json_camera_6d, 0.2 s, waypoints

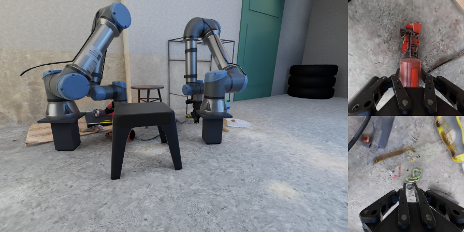R 180 44 1376, -1 97 26, 69 -18 70, 24. L -308 116 1056, -1 97 26, 33 -24 91, 60. Camera 416, 0 -97 -26
{"right": {"position": [0.180, 0.044, 1.376], "rotation": [-0.722, -0.184, 0.667, 0.692, -0.182, 0.699], "gripper": 0.024}, "left": {"position": [-0.308, 0.116, 1.056], "rotation": [-0.944, -0.092, 0.316, 0.329, -0.245, 0.912], "gripper": 0.060}}

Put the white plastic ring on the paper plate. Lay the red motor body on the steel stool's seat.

{"right": {"position": [0.181, 0.020, 1.370], "rotation": [-0.721, -0.186, 0.668, 0.693, -0.185, 0.696], "gripper": 0.000}, "left": {"position": [-0.308, 0.082, 1.048], "rotation": [-0.945, -0.090, 0.315, 0.328, -0.248, 0.912], "gripper": 0.020}}
